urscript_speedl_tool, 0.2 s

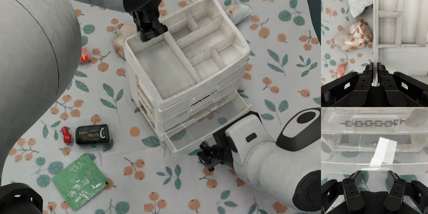R 125 854 298, -33 79 52, 85 0 53, 52. L -31 634 440, 0 100 0, 53 0 -85, 7. Camera 876, 0 91 41, 100 0 0

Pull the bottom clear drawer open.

speedl(in_tool([-0.037, -0.002, -0.030, 0.00, -0.01, 0.00]), a=5) # right
rq_move(44) # right
speedl(in_tool([0.000, 0.000, 0.000, 0.00, 0.00, 0.00]), a=5) # left
rq_move(254) # left
